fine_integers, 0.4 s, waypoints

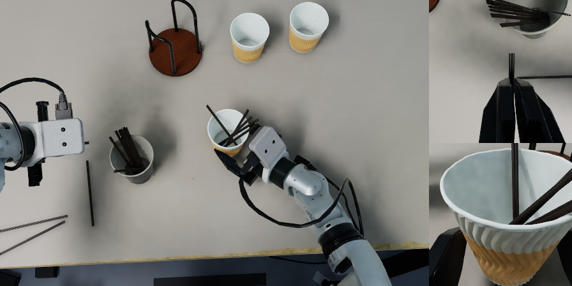R 379 -44 39, 60 76 -26, 79 -62 0, 62. L 331 209 143, 29 -42 -86, -96 -12 -26, 3. Camera 65 -18 939, 32 0 -95, 1 -100 0
37921,-4364,3930,-19257,-9338,-14808,6191,33113,20897,14297,21308,-20119,7785,279

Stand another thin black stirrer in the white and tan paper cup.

37936,-4383,3947,-19257,-9337,-14808,5928,37113,14055,19733,20218,-18169,12097,0
